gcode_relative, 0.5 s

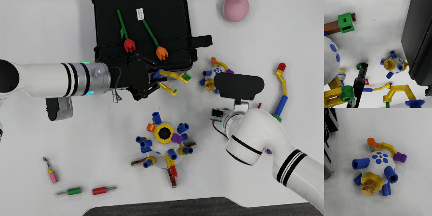R 403 -145 22, 37 -7 -92, -17 -99 1, 43. L 443 21 201, 22 -76 -61, 97 13 19, 14. Camera 160 27 977, 27 -1 -96, -5 -100 0

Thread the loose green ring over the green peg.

T1 G91 G1 X1.2 Y0.9 Z-4.4 A0.1 B0.1 C0.0 S0.0
T2 G91 G1 X0.0 Y0.0 Z0.0 A0.0 B0.0 C0.0 S0.0
